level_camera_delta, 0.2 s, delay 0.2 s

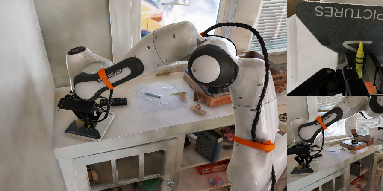R -232 687 771, -1 100 0, -97 -1 23, 21. Camera 714, 0 57 82, 100 0 0

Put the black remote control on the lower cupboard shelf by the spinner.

R514443516506480505505
